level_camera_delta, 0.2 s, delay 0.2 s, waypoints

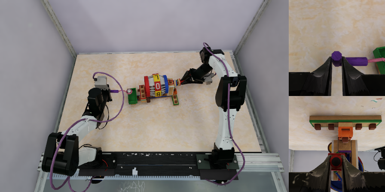R 198 860 585, -49 87 -5, 12 1 -99, 17. L -240 833 526, 5 30 95, 100 0 -5, 16. Camera 959, -3 87 50, 100 4 0

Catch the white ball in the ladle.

R504510479499503500487 L499502497503503499485
